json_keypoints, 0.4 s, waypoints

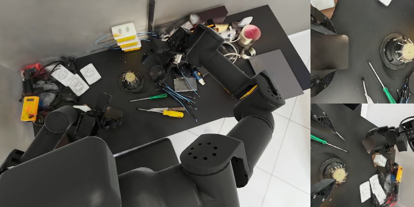R 426 -202 182, -12 70 -70, 98 17 1, 105. L 311 18 58, 25 -21 -94, -64 -77 0, 87. Camera 105 -143 887, 24 -8 -97, -31 -95 0
{"right": {"points": [440.5, -285.5, 266.5, 364.6, -212.4, 181.6, 487.8, -190.7, 182.3]}, "left": {"points": [281.3, 43.5, 171.8, 277.2, -23.4, 58.7, 345.6, 59.1, 58.2]}}

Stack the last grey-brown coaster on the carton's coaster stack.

{"right": {"points": [440.2, -285.5, 266.5, 364.7, -212.3, 181.6, 487.3, -190.8, 182.2]}, "left": {"points": [284.3, 43.2, 201.2, 284.3, -20.9, 88.4, 347.0, 54.9, 88.3]}}
